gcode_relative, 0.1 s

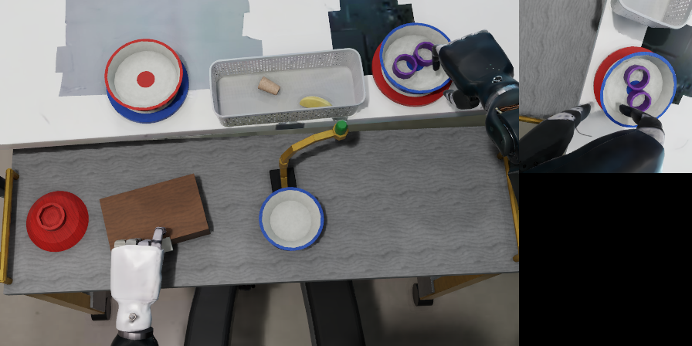R 580 -278 89, 17 7 -98, 93 33 19, 34, tips -3 89 169, -4 146 178, -13 98 123, -34 102 116, -48 104 110. L 373 178 -78, 63 -13 -76, 75 -16 64, 29, tips 3 120 133, 1 176 138, 10 127 91, 27 127 89, 49 130 87. Camera 172 20 1004, 28 -1 -96, -4 -100 0

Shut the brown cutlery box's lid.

T1 G91 G1 X0.0 Y0.0 Z0.0 A0.0 B0.0 C0.0 S31.5
T2 G91 G1 X-0.4 Y0.0 Z0.5 A0.0 B-0.1 C-0.2 S45.1
T2 M100 (thumb) -0.3 -2.3 0.8
T2 M100 (index) 0.1 3.0 0.0
